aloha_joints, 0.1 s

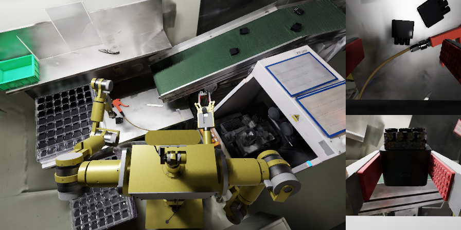R joints -122 103 -139 114 -128 -36 -108, 483 -191 408, 98 0 19, -6 -95 31, 49. L joints -125 -93 100 -83 -4 117 -115, 518 432 150, 1 -1 -100, 97 23 1, 82. Camera -146 -1 1341, 47 0 -88, -1 -100 -1
[-2.177, -1.615, 1.738, -1.446, -0.071, 2.038, -2.001, 0.99, -2.131, 1.796, -2.431, 1.991, -2.240, -0.622, -1.889, 0.60]

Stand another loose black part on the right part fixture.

[-2.177, -1.615, 1.738, -1.446, -0.071, 2.038, -2.001, 0.99, -2.138, 1.800, -2.457, 2.006, -2.262, -0.686, -1.926, 0.08]
